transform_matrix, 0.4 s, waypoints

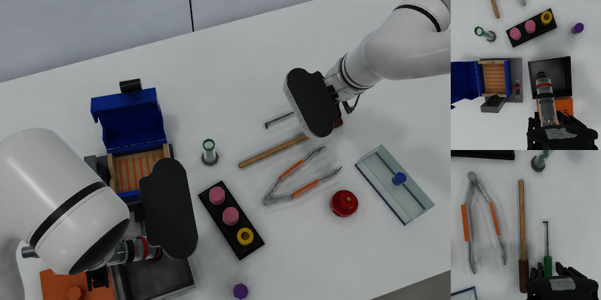R 483 -216 26, 31 2 -95, 94 13 31, 25. L 309 191 117, 14 19 -97, -99 9 -12, 34. Camera 170 53 679, 38 -12 -92, -30 -95 0
right matrix: -0.128 0.941 0.312 0.483 0.991 0.130 0.015 -0.216 -0.026 0.312 -0.950 0.026; gripper: 0.025
left matrix: -0.063 -0.988 0.140 0.309 -0.977 0.090 0.195 0.191 -0.205 -0.124 -0.971 0.117; gripper: 0.034

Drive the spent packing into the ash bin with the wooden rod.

right matrix: -0.189 0.947 0.259 0.450 0.968 0.136 0.210 -0.227 0.163 0.291 -0.943 0.070; gripper: 0.030
left matrix: -0.074 -0.971 0.228 0.299 -0.989 0.042 -0.140 0.138 0.127 -0.235 -0.964 0.120; gripper: 0.020
